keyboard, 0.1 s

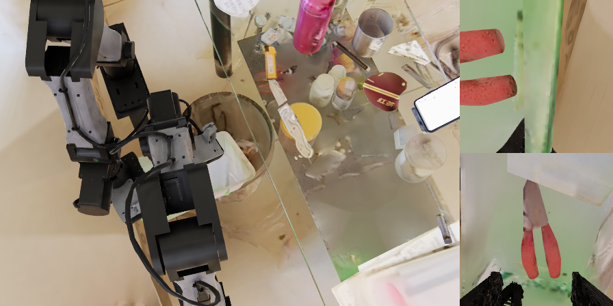R -111 1107 341, -7 100 7, 52 9 -85, 48. L -208 1181 325, 20 98 -6, -86 15 -49, 2. Camera 1247, 0 94 33, 100 0 0

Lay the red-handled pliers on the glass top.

R> d1 f4 w4 k1 l1 x1 L> x2
